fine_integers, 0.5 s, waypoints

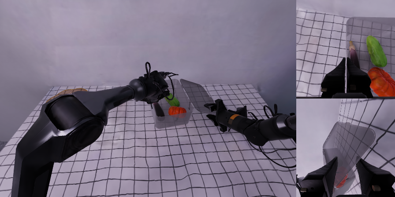R 390 -248 61, 80 31 -52, -44 -29 -85, 49. L 438 14 84, 47 8 -88, 19 -98 2, 2. Camera 7 17 549, 69 2 -72, 0 -100 -2
39025,-24820,6089,-18994,11391,-7592,4857,43789,1433,8417,-30001,-2942,-7660,187

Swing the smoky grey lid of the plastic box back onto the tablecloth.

39036,-24169,4693,-19217,12007,-7278,5990,43694,1440,8417,-29950,-2921,-7716,0
